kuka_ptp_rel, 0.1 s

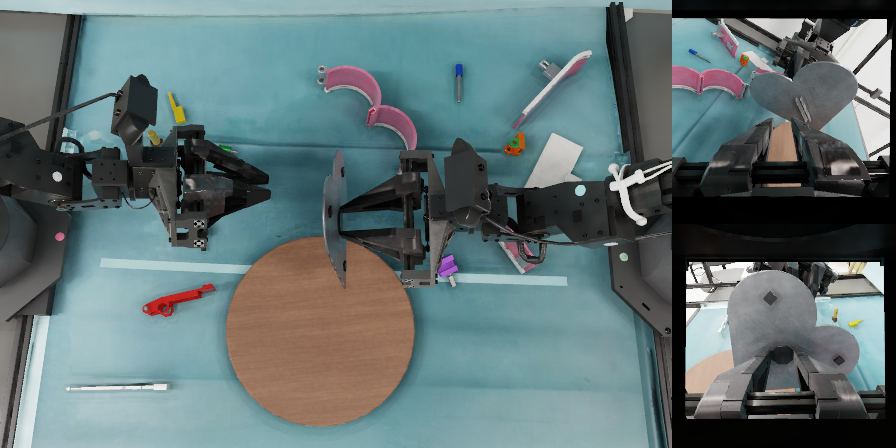R joints -1 8 49 -3 -44 4, 9 -3 154, 0 98 -20, 100 0 -4, 26. L joints 8 -15 67 4 -42 -29, 43 101 173, 9 -98 -19, -88 -17 44, 20. Camera -184 37 815, 27 -3 -96, 2 -100 4

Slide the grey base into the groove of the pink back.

R: PTP_REL {A1 -0.23, A2 0.55, A3 0.23, A4 0.04, A5 -1.93, A6 -0.22}
R: GRIP(0.0)
L: PTP_REL {A1 0.00, A2 2.03, A3 -0.47, A4 0.20, A5 -2.34, A6 -1.10}
L: GRIP(19.5)
